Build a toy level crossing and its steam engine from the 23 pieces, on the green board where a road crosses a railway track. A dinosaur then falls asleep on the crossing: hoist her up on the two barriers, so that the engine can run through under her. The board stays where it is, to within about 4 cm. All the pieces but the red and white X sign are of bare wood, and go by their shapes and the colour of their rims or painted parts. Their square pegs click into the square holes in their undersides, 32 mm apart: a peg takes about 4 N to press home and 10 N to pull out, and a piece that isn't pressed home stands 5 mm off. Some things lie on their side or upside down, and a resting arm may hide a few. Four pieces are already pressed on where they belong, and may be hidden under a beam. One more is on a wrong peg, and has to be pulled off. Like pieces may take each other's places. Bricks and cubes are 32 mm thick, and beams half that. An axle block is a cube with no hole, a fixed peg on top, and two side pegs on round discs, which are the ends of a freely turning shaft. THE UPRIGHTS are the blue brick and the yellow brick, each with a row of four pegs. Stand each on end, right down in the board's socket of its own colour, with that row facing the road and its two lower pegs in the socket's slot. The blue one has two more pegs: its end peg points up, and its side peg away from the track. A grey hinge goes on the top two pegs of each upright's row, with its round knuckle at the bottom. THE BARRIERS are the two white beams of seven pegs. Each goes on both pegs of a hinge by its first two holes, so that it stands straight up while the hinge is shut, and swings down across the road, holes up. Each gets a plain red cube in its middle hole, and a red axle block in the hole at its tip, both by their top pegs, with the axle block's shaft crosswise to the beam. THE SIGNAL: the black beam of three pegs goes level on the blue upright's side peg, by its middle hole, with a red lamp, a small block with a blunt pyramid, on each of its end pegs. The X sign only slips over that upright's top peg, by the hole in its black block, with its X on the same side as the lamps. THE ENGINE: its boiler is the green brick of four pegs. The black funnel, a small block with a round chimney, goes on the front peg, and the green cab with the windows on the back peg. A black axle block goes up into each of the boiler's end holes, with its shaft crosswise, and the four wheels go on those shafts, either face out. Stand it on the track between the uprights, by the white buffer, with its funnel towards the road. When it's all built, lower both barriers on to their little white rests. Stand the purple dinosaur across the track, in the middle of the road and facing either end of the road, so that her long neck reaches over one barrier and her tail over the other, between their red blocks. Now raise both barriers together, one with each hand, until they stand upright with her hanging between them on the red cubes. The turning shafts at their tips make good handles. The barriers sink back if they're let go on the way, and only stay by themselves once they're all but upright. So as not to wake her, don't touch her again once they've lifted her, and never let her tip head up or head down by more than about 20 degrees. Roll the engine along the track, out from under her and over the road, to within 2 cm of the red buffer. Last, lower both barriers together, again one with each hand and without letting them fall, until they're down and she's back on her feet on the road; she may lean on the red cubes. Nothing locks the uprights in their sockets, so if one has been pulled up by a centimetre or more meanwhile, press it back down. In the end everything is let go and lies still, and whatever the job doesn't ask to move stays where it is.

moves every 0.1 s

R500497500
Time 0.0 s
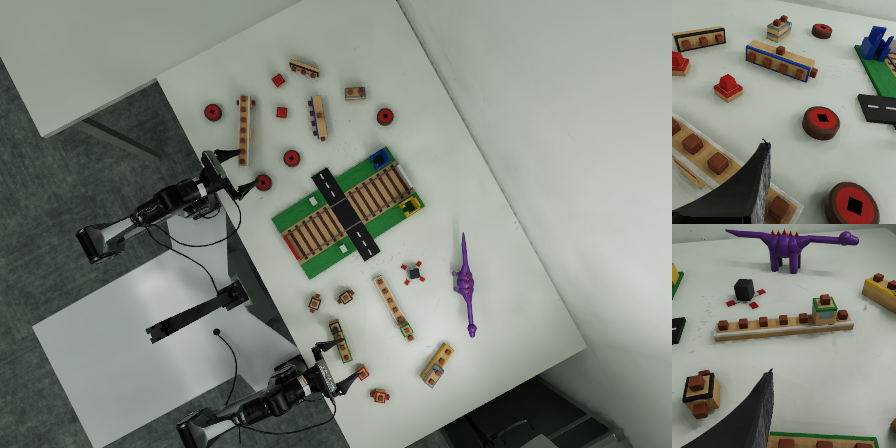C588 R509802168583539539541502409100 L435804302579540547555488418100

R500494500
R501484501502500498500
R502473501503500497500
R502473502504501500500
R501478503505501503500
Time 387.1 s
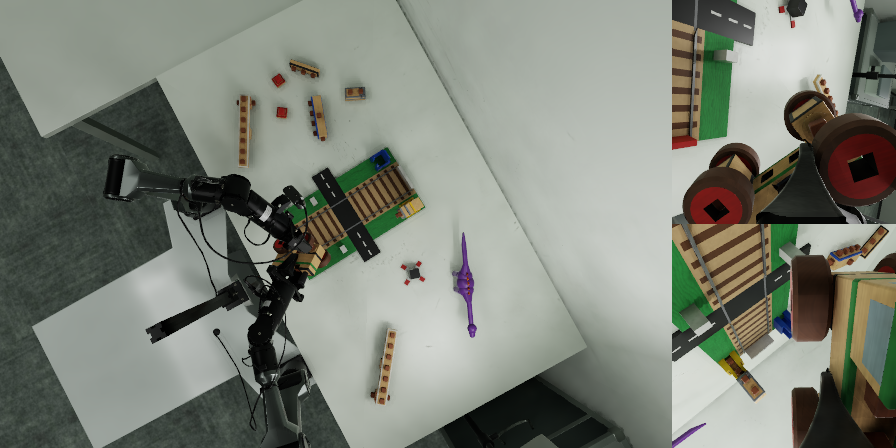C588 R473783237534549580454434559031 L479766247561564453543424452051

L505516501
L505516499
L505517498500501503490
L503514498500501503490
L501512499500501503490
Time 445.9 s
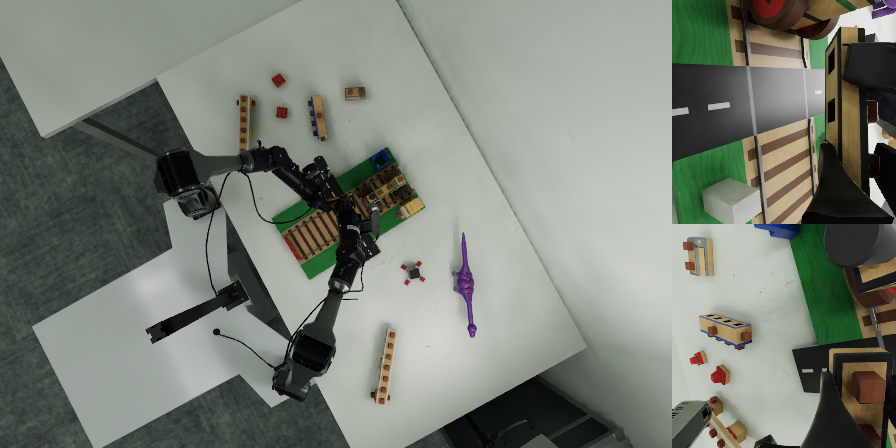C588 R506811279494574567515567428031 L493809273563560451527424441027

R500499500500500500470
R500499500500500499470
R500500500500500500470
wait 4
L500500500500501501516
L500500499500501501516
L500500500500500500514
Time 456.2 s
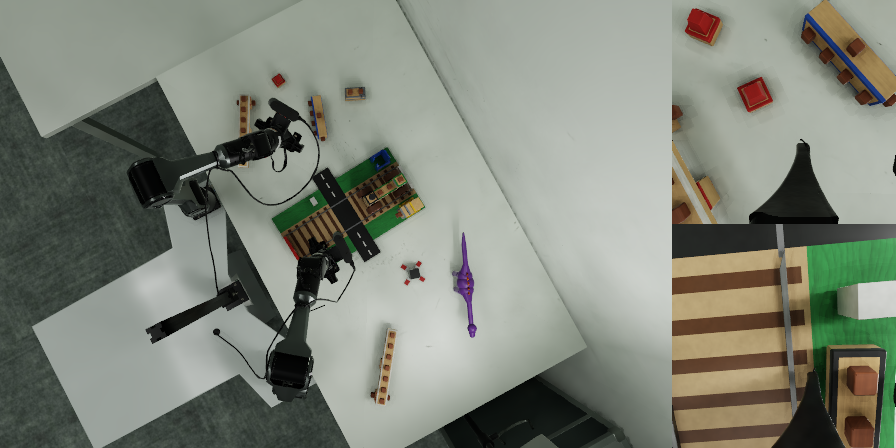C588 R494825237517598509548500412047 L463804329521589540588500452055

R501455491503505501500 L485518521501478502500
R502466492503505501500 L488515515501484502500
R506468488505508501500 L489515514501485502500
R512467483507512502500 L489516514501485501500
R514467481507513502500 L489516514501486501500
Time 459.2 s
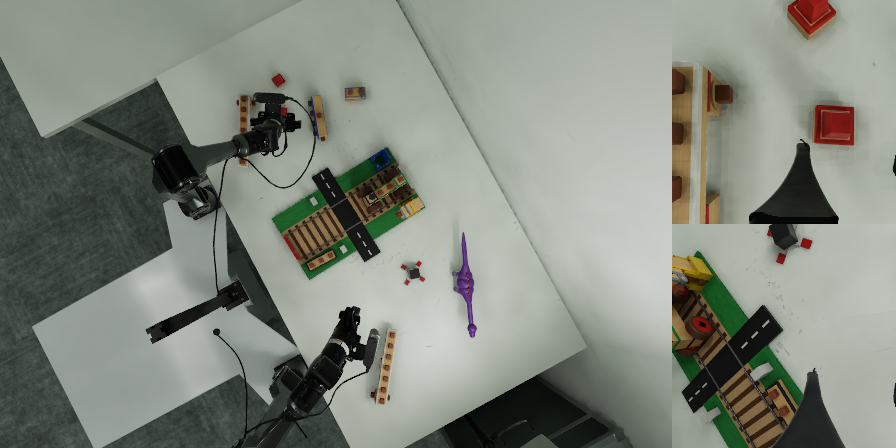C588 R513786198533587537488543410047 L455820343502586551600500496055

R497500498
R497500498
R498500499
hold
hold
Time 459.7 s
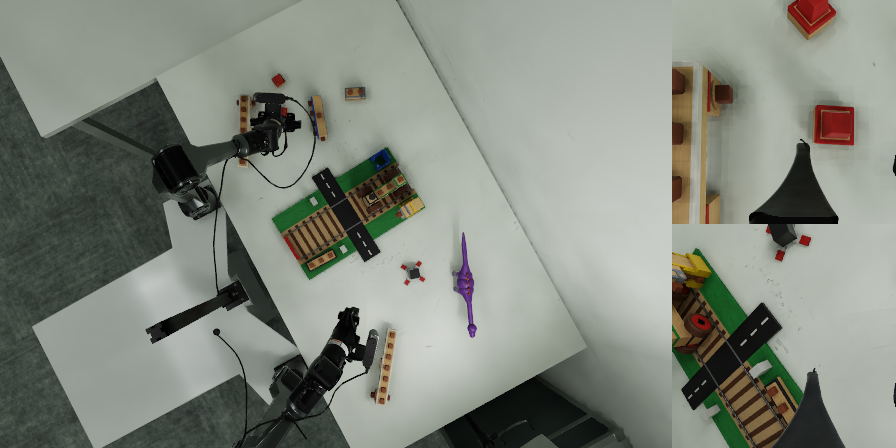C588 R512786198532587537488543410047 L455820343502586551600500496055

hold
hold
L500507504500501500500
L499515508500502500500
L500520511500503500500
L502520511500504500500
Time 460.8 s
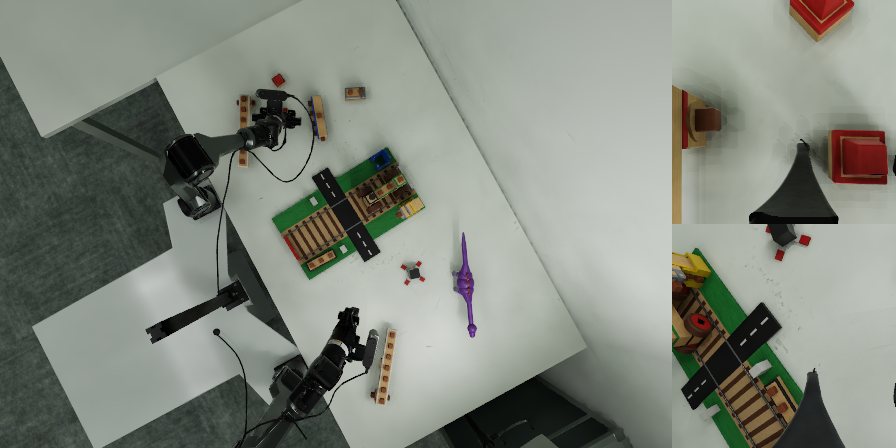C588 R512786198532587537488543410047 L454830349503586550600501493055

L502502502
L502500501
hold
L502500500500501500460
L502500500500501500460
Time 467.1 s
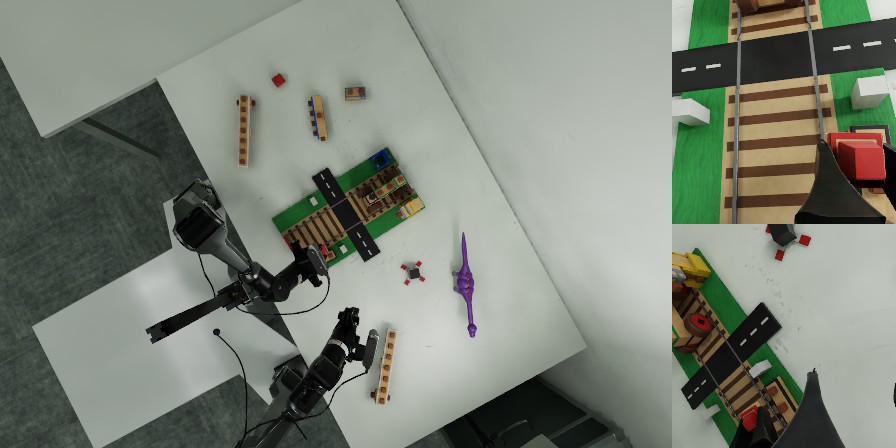C588 R512786198532587537488543410047 L488815241550575544549517414031

hold
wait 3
L506503496
L512507492
L516510488500501500490
L518510487
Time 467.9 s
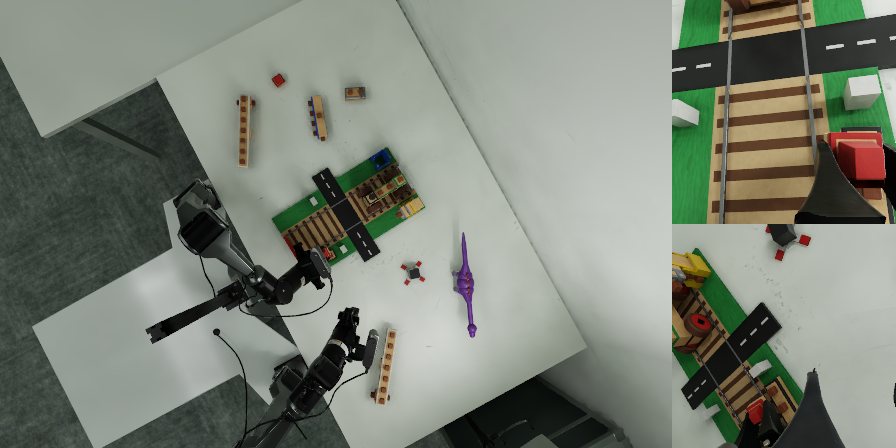C588 R512786198532587537488543410047 L490817239550575544549518415031

L513507490500502500490
L511506492
L510507494
L508505495
L506503496
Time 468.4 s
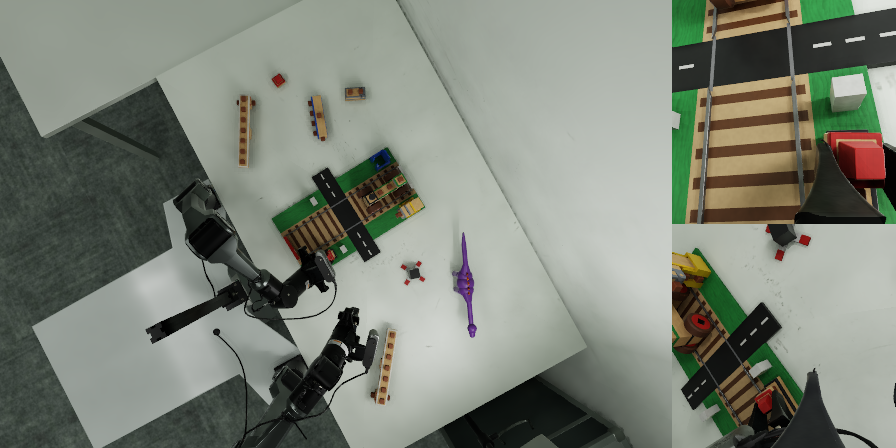C588 R512786198532587537488543410047 L493820237550574545548519414031

L505501496
L506500496
L505503497
L504505498
L503506499
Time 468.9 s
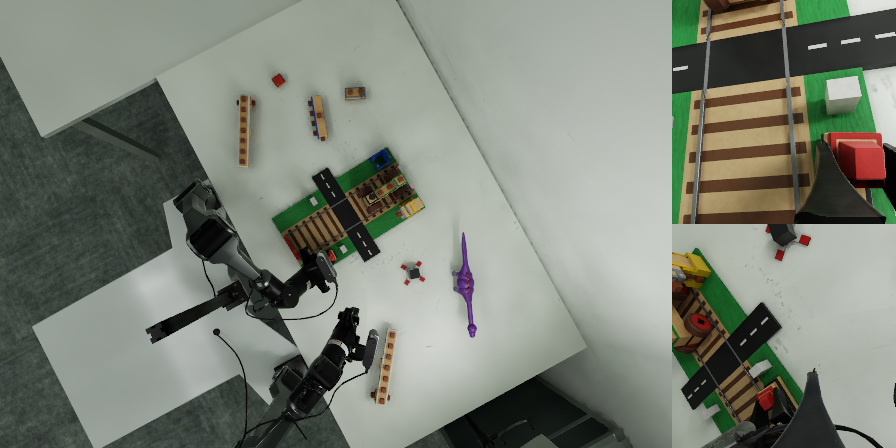C588 R512786198532587537488543410047 L494821237551574544547519414031

L501507500
L500506501
L499505501
L500504502
L500503503
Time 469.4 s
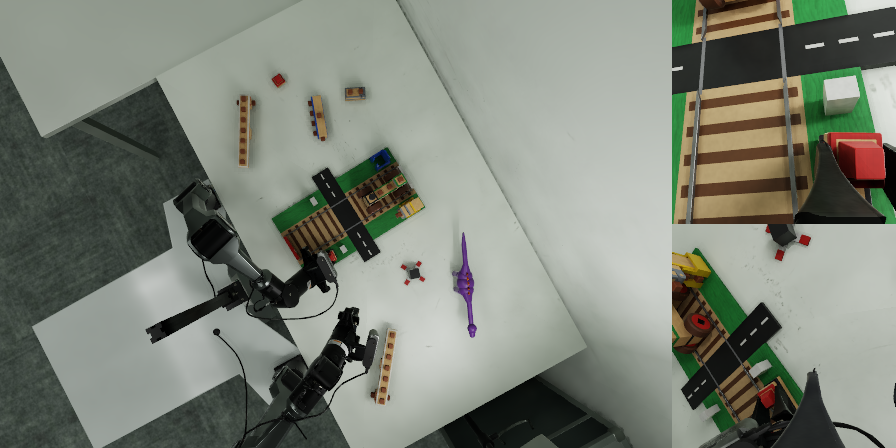C588 R512786198532587537488543410047 L494822237551574543547518414031

L500503504
L500503505
L500503505
L500502504
L500502503
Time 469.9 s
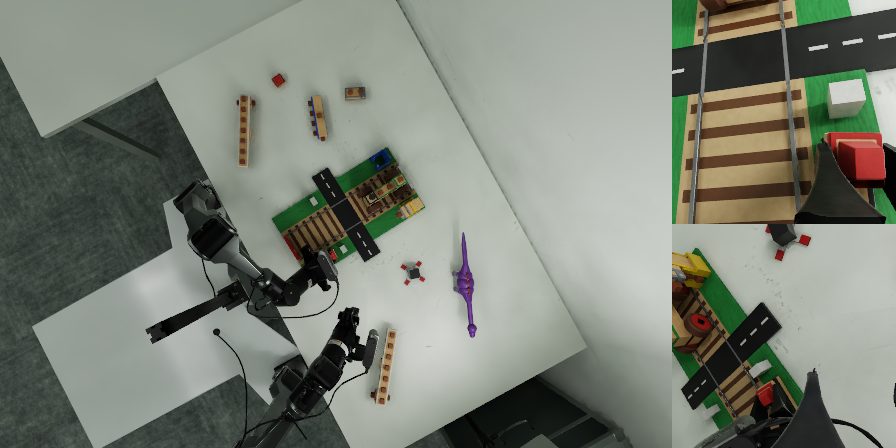C588 R512786198532587537488543410047 L495822238551574544547519414031

L499502503
L499502503497500501490
L498503502496500502490
L498503502495500502490
L498502501494500502490
L498502501494500503490
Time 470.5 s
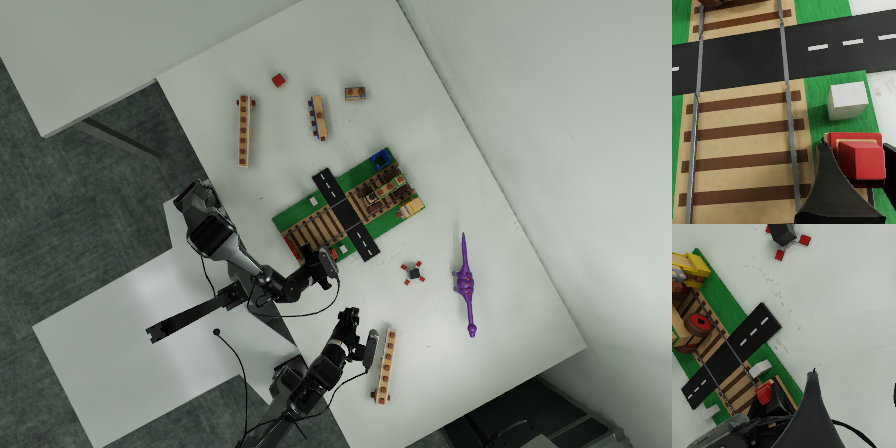C588 R512786198532587537488543410047 L495822238551576540547515413031

L497502501494500503490
L497502500494500503490
L497502500494500503490
L497502500494500503490
L497501500494500503490
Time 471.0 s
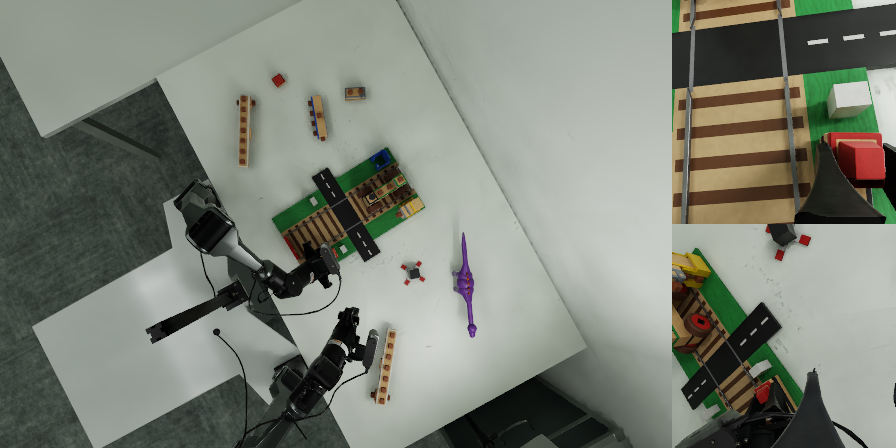C588 R512786198532587537488543410047 L495822239549580535546510412031

L497501499494500503490
L497502499493500503490
L497502499493500503490
L497501498492501502490
L497501498492500502490
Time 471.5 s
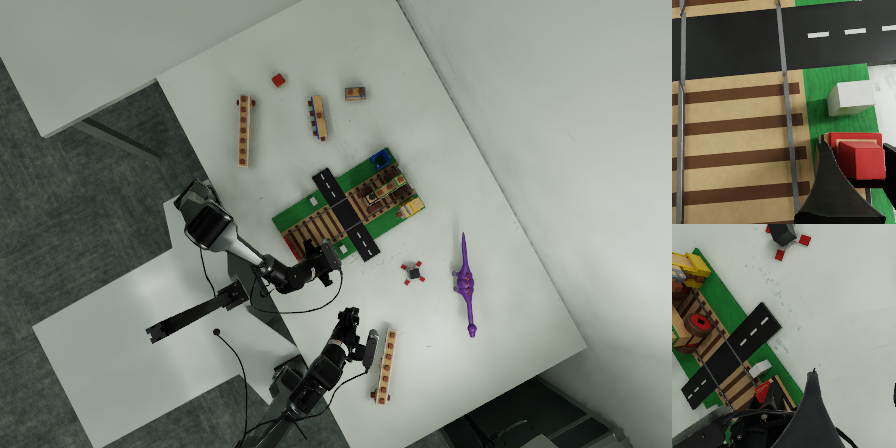C588 R512786198532587537488543410047 L495823239546584528546504411031

L497502498493500503490
L497501498495500502490
L497501498497501502490
L497501498
L497501499
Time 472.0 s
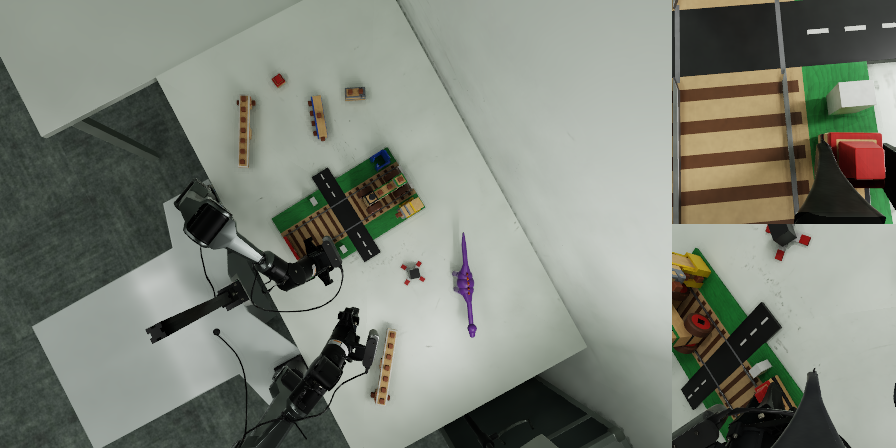C588 R512786198532587537488543410047 L495823239545586525546502411031

L496501499
L497501499
L498501499
hold
L498504500500499501490
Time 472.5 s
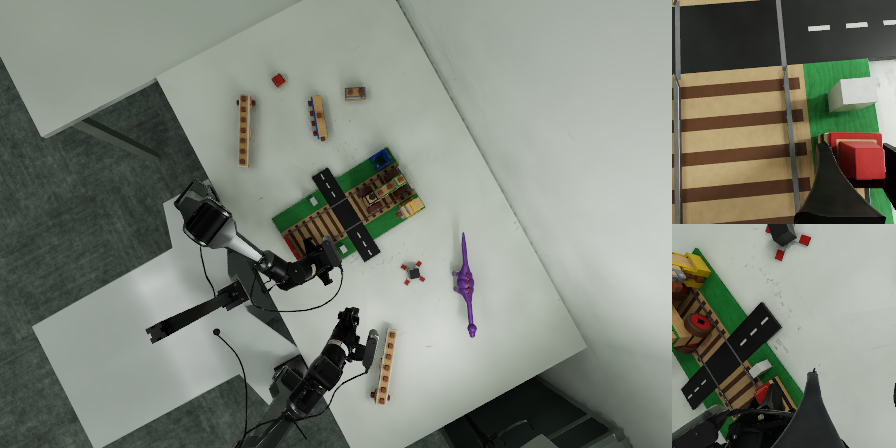C588 R512786198532587537488543410047 L495823239545586524546501411031

L498507501
L498506501
L497508501
L496511502500499502490
L496513503501498502490
L495514503501498503490
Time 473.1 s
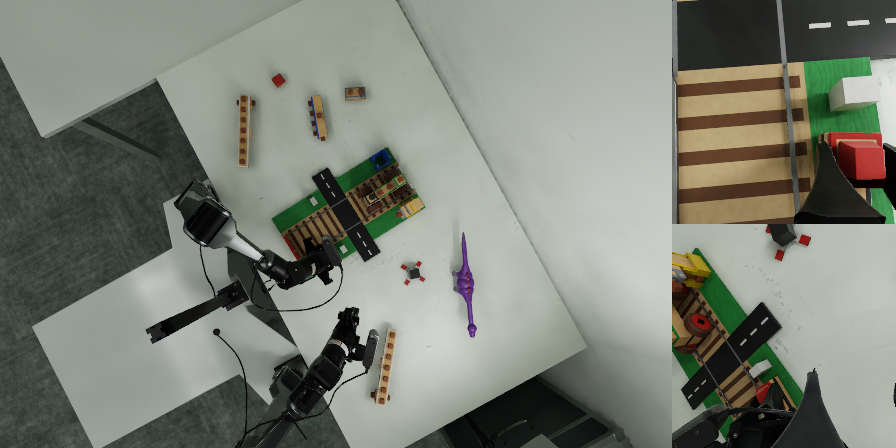C588 R512786198532587537488543410047 L495823239545586523547500412031

L495513503502499503490
L495513503502499503490
L496513503502499503490
L496513503502499503490
L496513503502499503490
L495513503502499503490
L496511503
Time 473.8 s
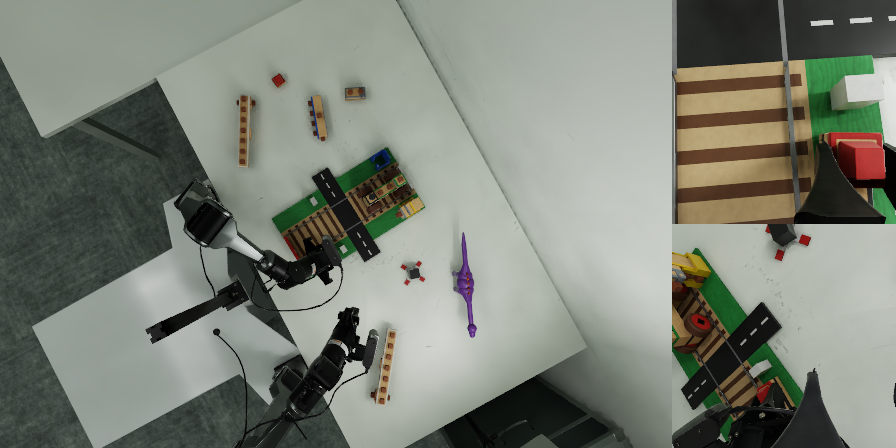C588 R512786198532587537488543410047 L495824239544587524547500412031

L497509502
L497509502
L497509502
L497509502
L497509502
L497509502
L497509502
L497509502
L497509502
L497509502
L498502502501500501490
L499495502
L500490502501500500490
L502484501501501499490
L502481493
L503478486
L505473479
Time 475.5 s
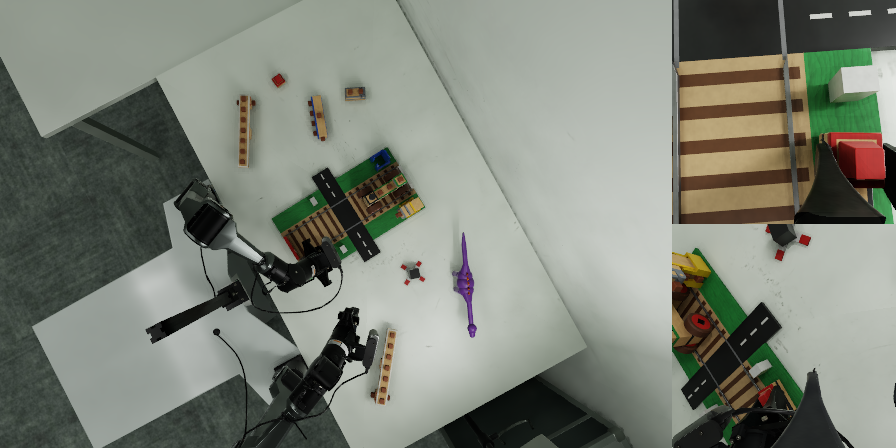C588 R512786198532587537488543410047 L494823237542587524547502412031

L508470474499501497490
L508470474499501497490
L508470474500501497490
L507475483
L505480491
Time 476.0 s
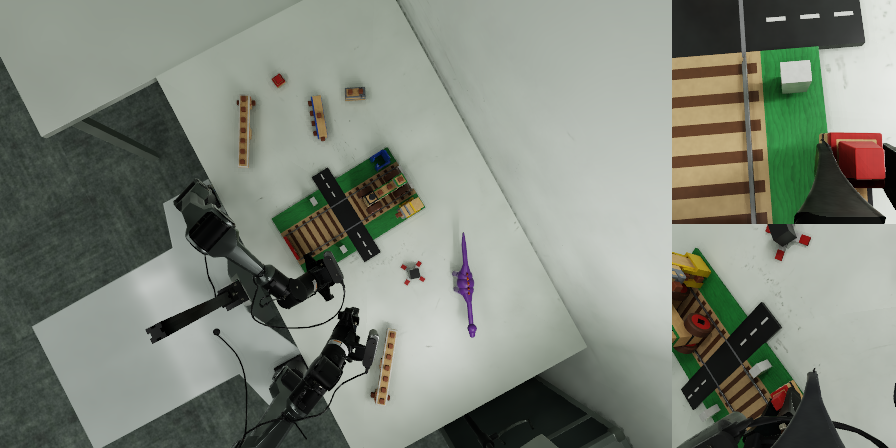C588 R512786198532587537488543410047 L495818228542587524547502412031

L505484497
L505485498499500497490
L505484497499500497490
L505484497499500497490
L504486498499501497490
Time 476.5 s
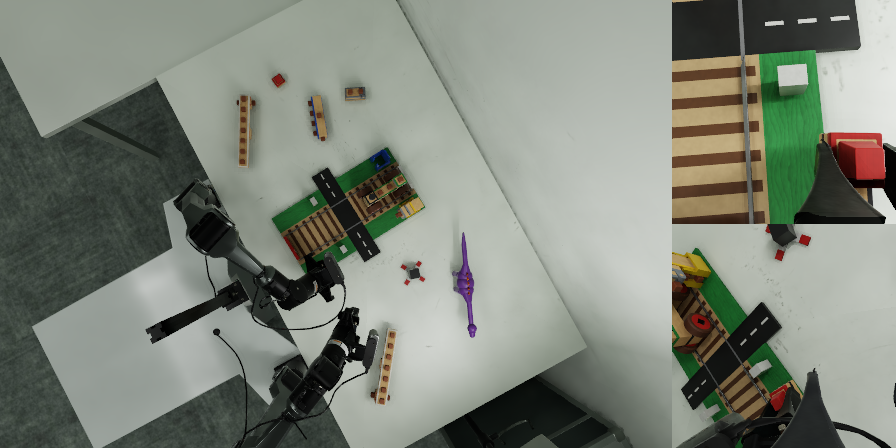C588 R512786198532587537488543410047 L496816228542587525547502412031

L503490499
L502492499
L502494499
L501496500
L501498500
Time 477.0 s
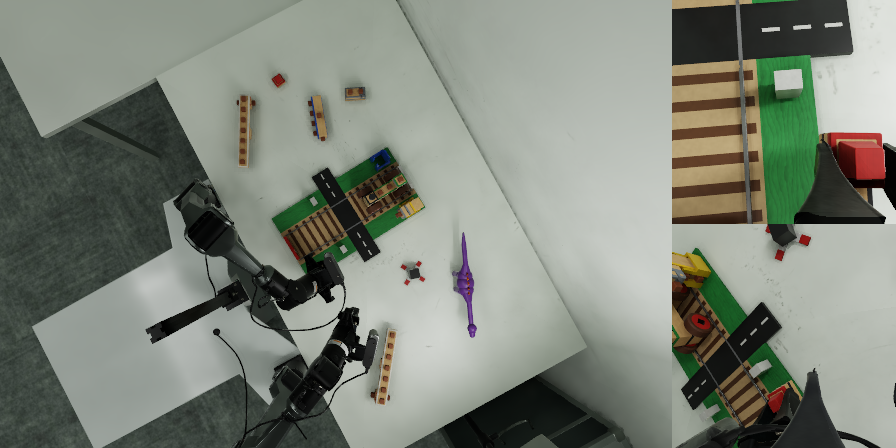C588 R512786198532587537488543410047 L496814228544587524546501411031

hold
hold
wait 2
L499504506
L499507513499499500490
L498511517
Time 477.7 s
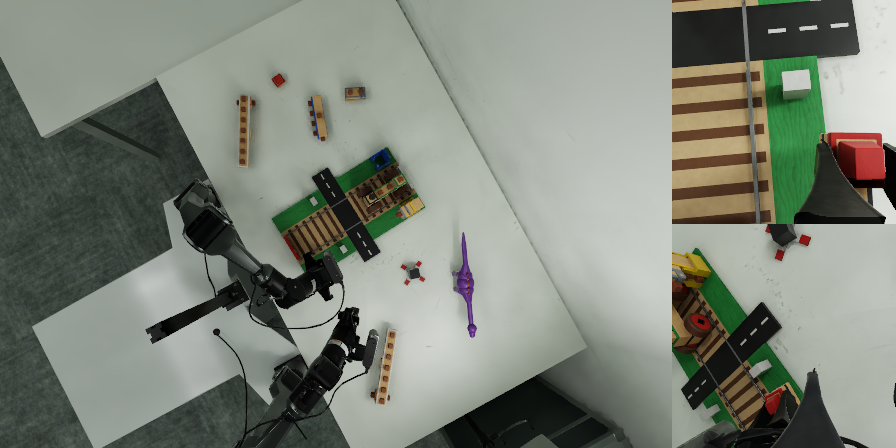C588 R512786198532587537488543410047 L495815230544587524546502411031

L499513517
L499513516
L499513515
L499513513
L499513512
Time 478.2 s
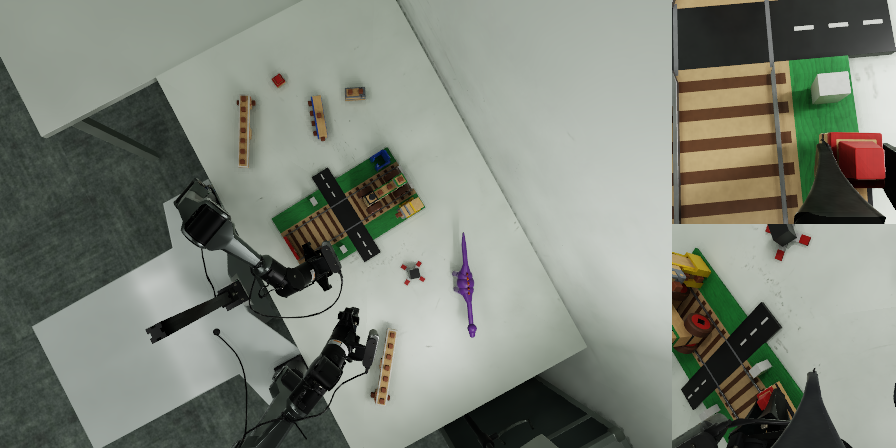C588 R512786198532587537488543410047 L494819236544587524546502411031

L499513510
L500513509
L500512506
L500512505
L500509503
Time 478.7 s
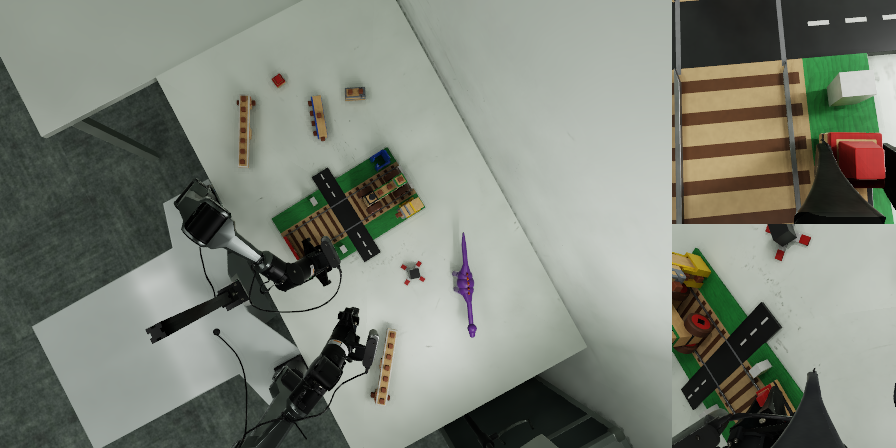C588 R512786198532587537488543410047 L494823239544586524546501411031

L500507502
L500506502500499500518
L500506502500499500518
L499506502500499500515
L499506501
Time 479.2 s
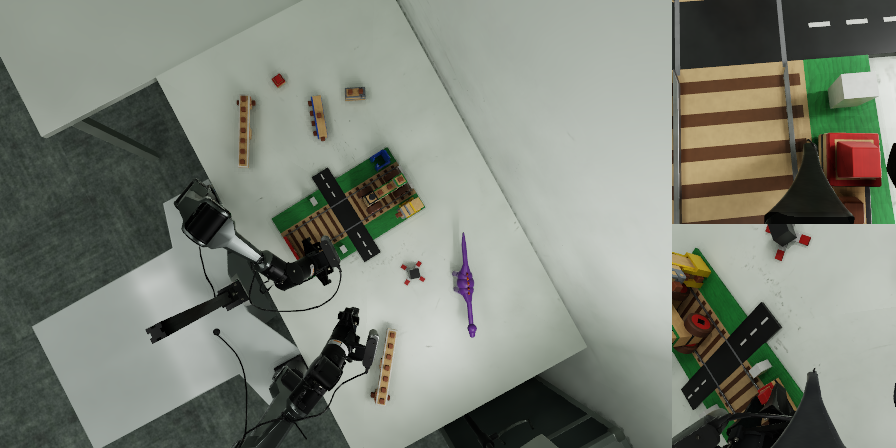C588 R512786198532587537488543410047 L494823239545586524546500411047

L499505501
L499504501
L499503501
L494491497
L488479494
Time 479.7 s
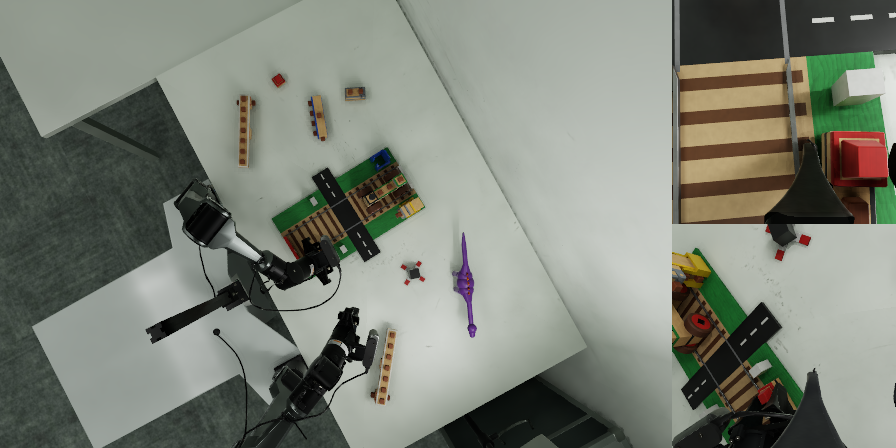C588 R512786198532587537488543410047 L493824239545586524547500412047

L489467499501499501500
L491457504501498502500
L499462520501498504500
L504469531501497505500
L506478536501497506500
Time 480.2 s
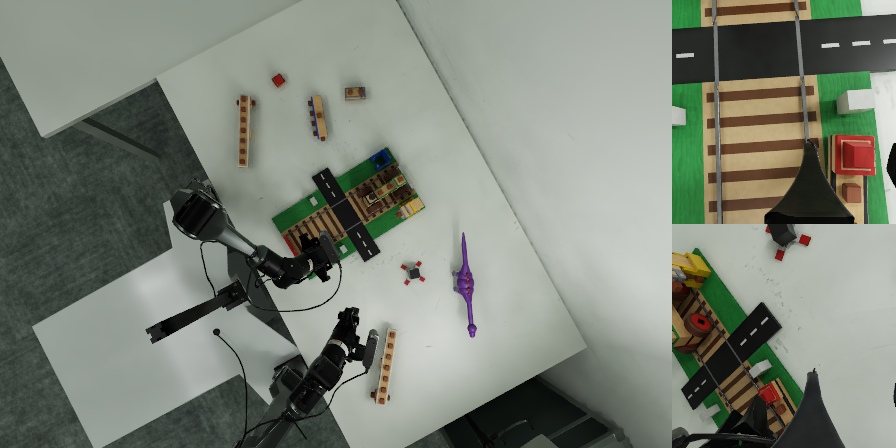C588 R512786198532587537488543410047 L493812244541587526548503413047

L506483538501497506508
L505486539500498506508
L505487542500498506505
L503489528499499504500
L502490528499499504500
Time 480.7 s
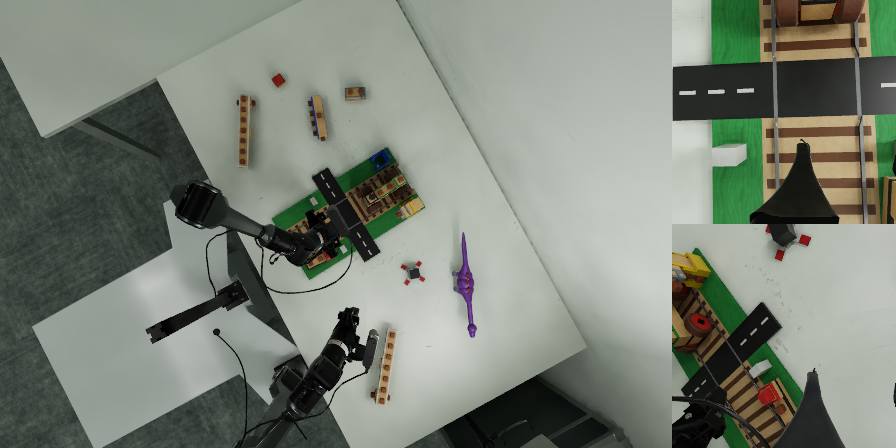C588 R512786198532587537488543410047 L496810260533590528551508414055

L502491532498499504500
L503491538498499505500
L502491528498499503500
L501491527498500503500
L500491531497499502500
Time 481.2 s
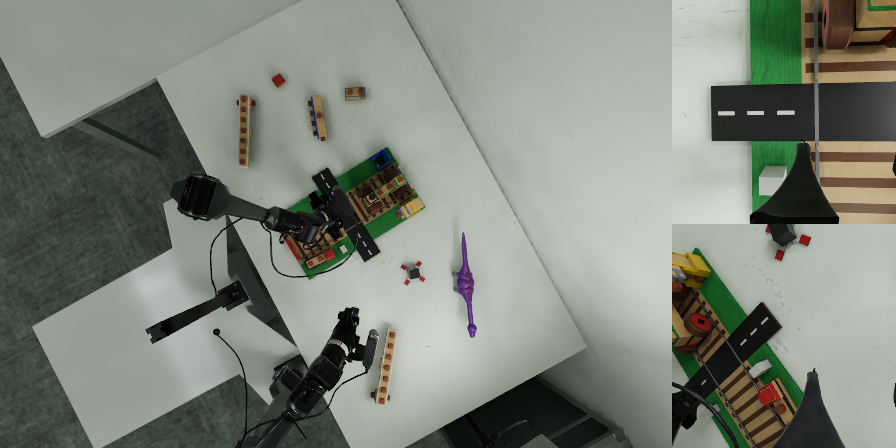C588 R512786198532587537488543410047 L497810273527593527552510415055

L501491538497499503500
L500492542497499502500
L498492541497500502500
L497493540496500502500
L498493526497500501500
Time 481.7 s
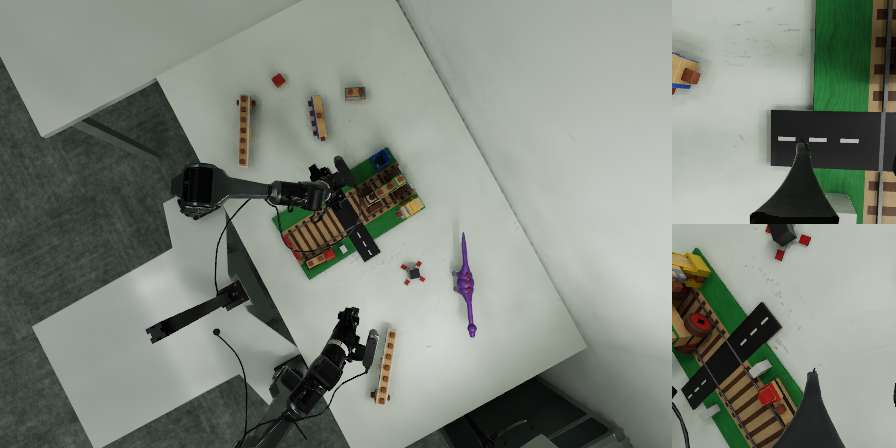C588 R512786198532587537488543410047 L495810292520595525554511417055

L498493526497500500500
L497493529497500499500
L495494536496500499500
L498493526497501498500
L496493526497501498500
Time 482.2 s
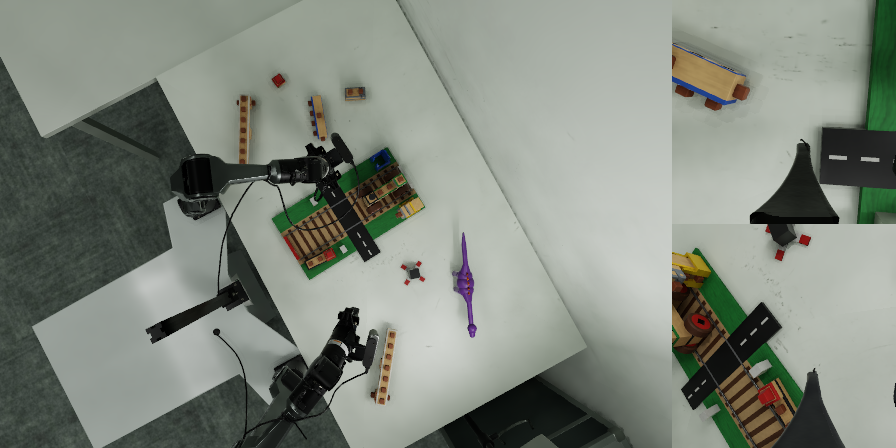C588 R512786198532587537488543410047 L492811305517596522556509418055

L495494529497501498500
L493495535497500498500
L495494525498500498500
L494494525498500497500
L493495529498500497500
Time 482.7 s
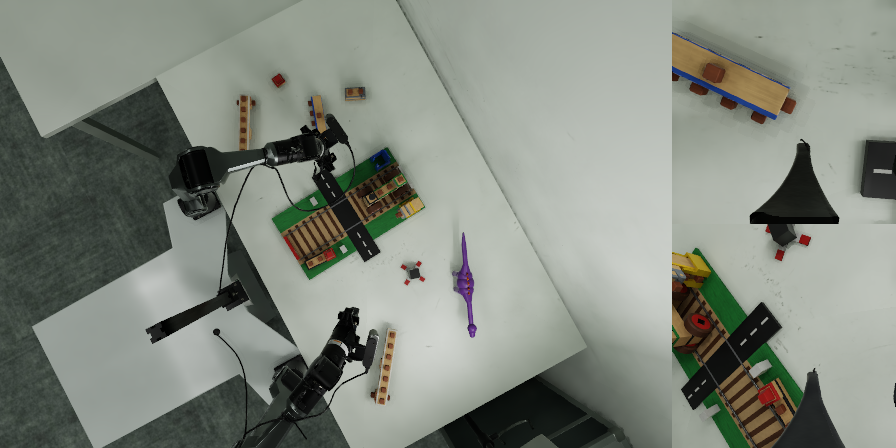C588 R512786198532587537488543410047 L488811318516597520557507418055

L490496535498500496500
L493496525499501497500
L491497524499501497500
L489497527498500497500
L485498533498500496500
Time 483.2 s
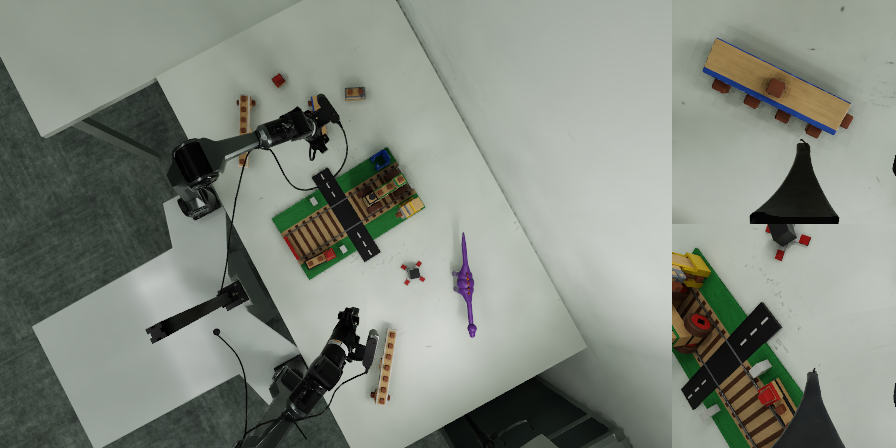C588 R512786198532587537488543410047 L483812331517597518559504419055

L490497524499500497500
L489498523499500497500
L487499526500500497500
L483500532500500496500
L488500523500500497500
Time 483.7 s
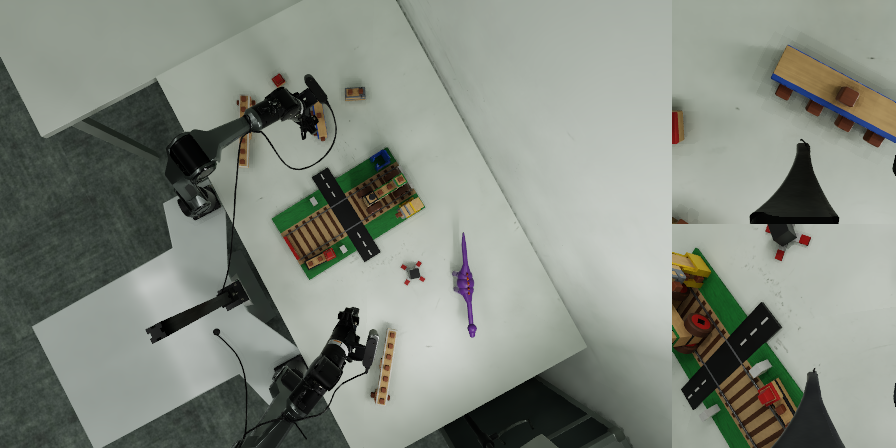C588 R512786198532587537488543410047 L475812343519596518561503420055

L487501522500500497500
L483502525500499497500
L479502530500499496500
L485502522500499497500
L485502521500500497500
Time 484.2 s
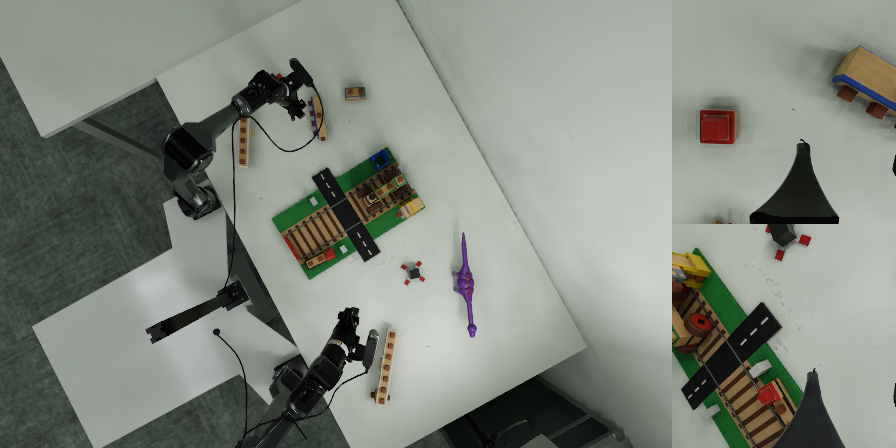C588 R512786198532587537488543410047 L467813354521596518563501422055

L482503524501499497500
L477504529501499496500
L484502521501499497500
L484503519501499497500
L484503518501499497500
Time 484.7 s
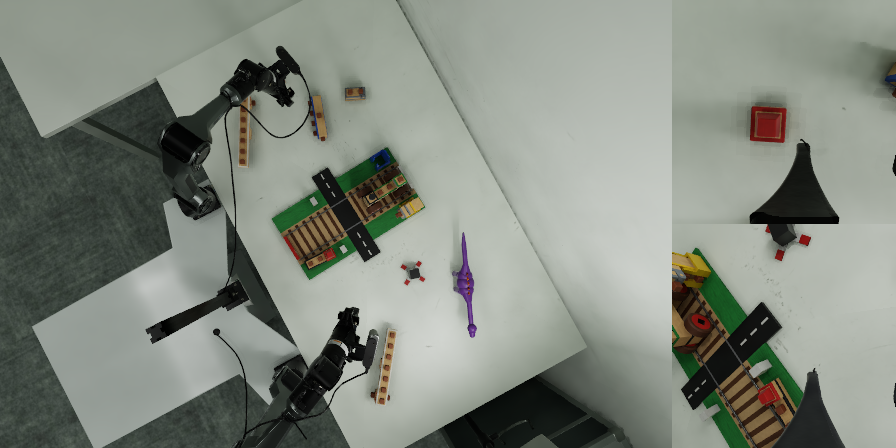C588 R512786198532587537488543410047 L458815363523595520565500424055

L483504518502499497500
L484504517502499497500
L489502514
L493503511
L496504508
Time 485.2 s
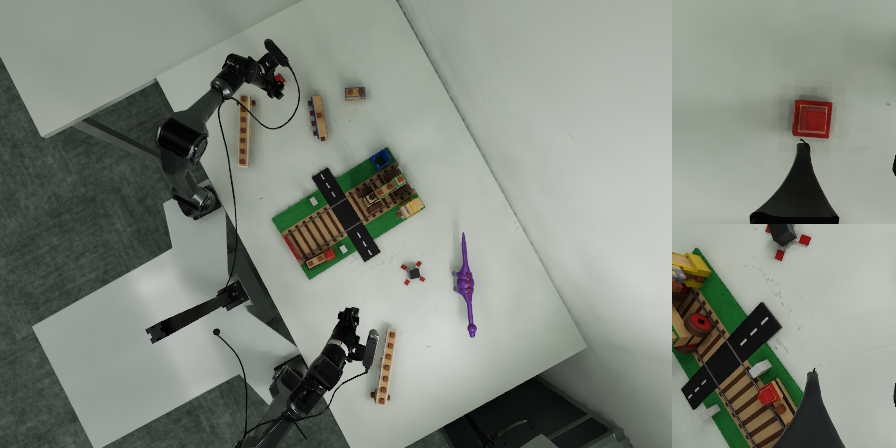C588 R512786198532587537488543410047 L451817369524595521566500425055

L498503508501500498500
L499503507
L498502507
L498502506502499498500
L498503506
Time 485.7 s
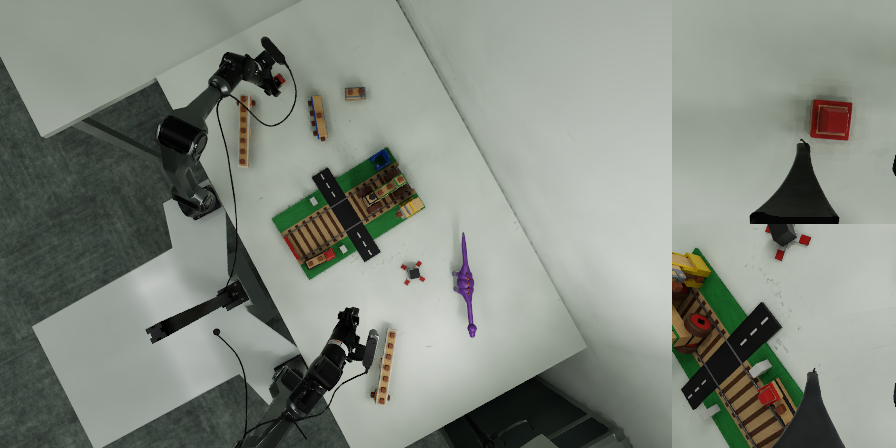C588 R512786198532587537488543410047 L449819371524594523567501426055

L500502504
L502500503
L503499501
L503498501
L503498501
L503498501
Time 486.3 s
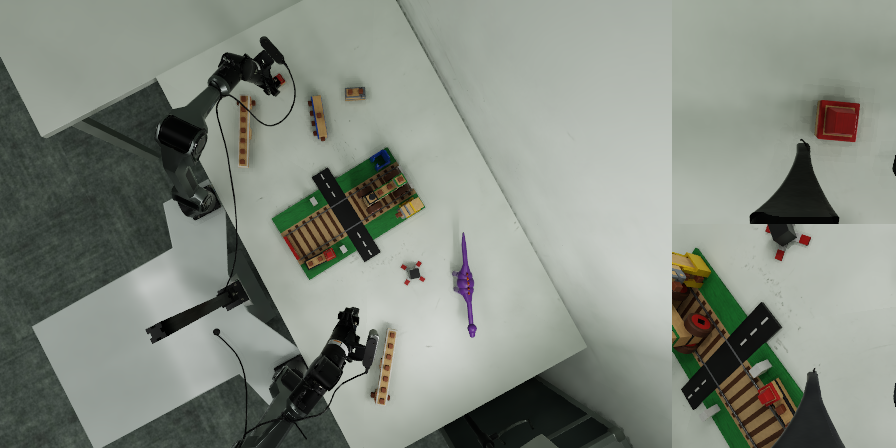C588 R512786198532587537488543410047 L448819372524594523567501426055

L503498501
L502499501
hold
hold
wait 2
L502505503500502500500
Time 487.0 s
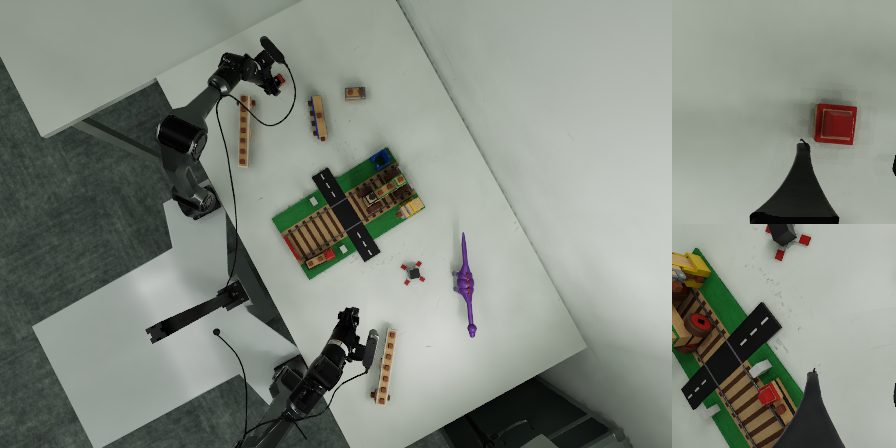C588 R512786198532587537488543410047 L449819372525594523567500426055

L504511505500504500500
L506517507500505500500
L507519508501506500500
L508517507501506500500
L509515505501505500500
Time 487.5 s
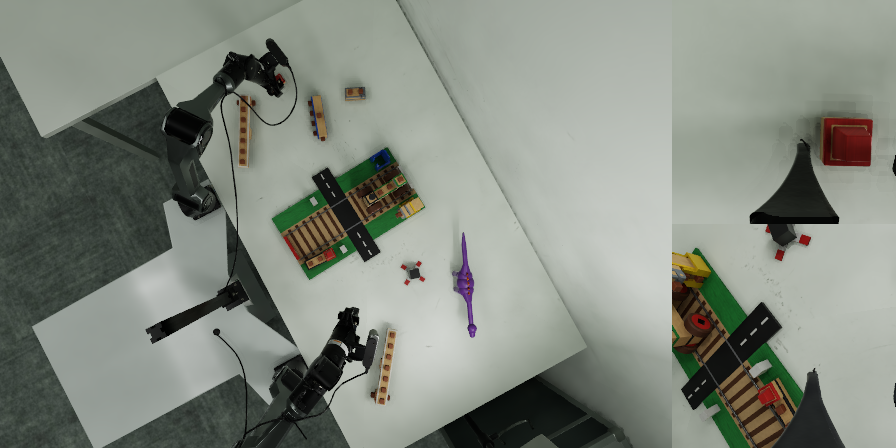C588 R512786198532587537488543410048 L451827374527594521561500421055

L508511504
L507509504
L505505503
L504501502
L504499500
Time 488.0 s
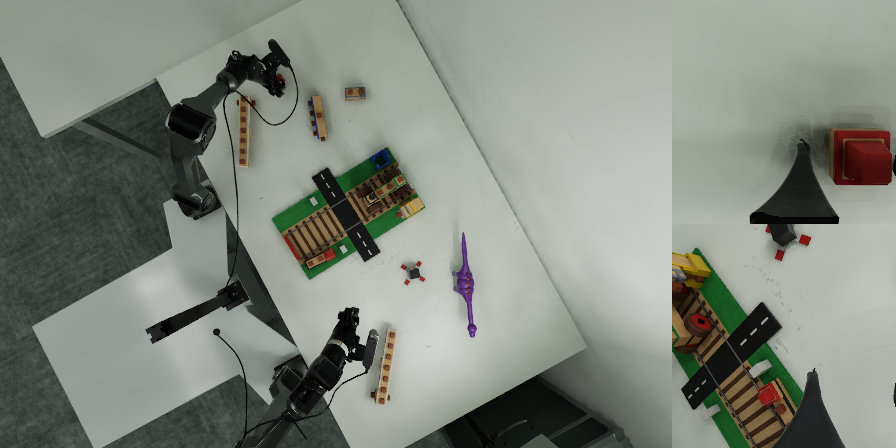C588 R512786198532587537488543410048 L451831375527594521561500421055

L504498500
L504498500501500499460
L504498500501500499460
L503498500500500499460
L501499499500501500470
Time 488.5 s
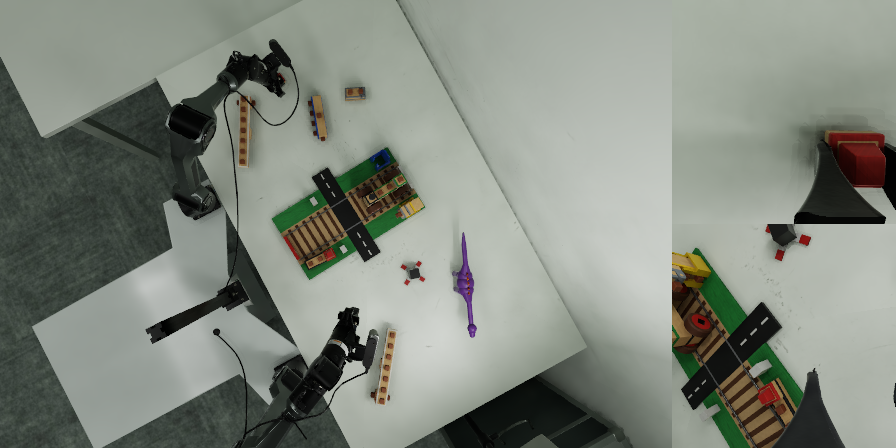C588 R512786198532587537488543410048 L452830375527594521561500421031

L500499500500501500470
L500499499500500500470
L500489499
L499478498
L509467491498500501490
